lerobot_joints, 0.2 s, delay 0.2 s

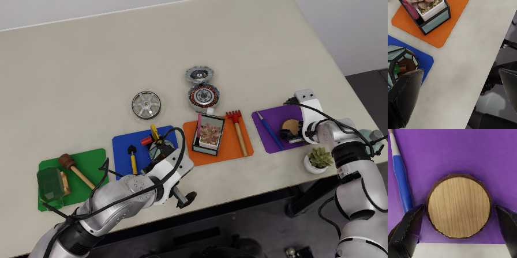R joints -53 -49 30 49 46 54 17, 379 -299 17, 50 2 -87, 4 -100 -1, 82. L joints -51 55 -34 -28 -72 72 -4, 273 46 105, 32 -54 -78, -88 -47 -4, 82. Camera 68 60 712, 47 -10 -88, -20 -98 0
{"right_j1.pos": -53.0, "right_j2.pos": -49.1, "right_j3.pos": 30.3, "right_j4.pos": 49.3, "right_j5.pos": 45.7, "right_j6.pos": 54.0, "right_j7.pos": 17.5, "right_grip.pos": 100, "left_j1.pos": -51.1, "left_j2.pos": 55.3, "left_j3.pos": -34.2, "left_j4.pos": -27.6, "left_j5.pos": -71.7, "left_j6.pos": 71.7, "left_j7.pos": -4.4, "left_grip.pos": 99}

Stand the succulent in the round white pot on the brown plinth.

{"right_j1.pos": -51.6, "right_j2.pos": -51.6, "right_j3.pos": 28.6, "right_j4.pos": 43.7, "right_j5.pos": 47.8, "right_j6.pos": 58.0, "right_j7.pos": 15.1, "right_grip.pos": 100, "left_j1.pos": -51.1, "left_j2.pos": 55.3, "left_j3.pos": -34.2, "left_j4.pos": -27.6, "left_j5.pos": -71.7, "left_j6.pos": 71.7, "left_j7.pos": -4.4, "left_grip.pos": 100}
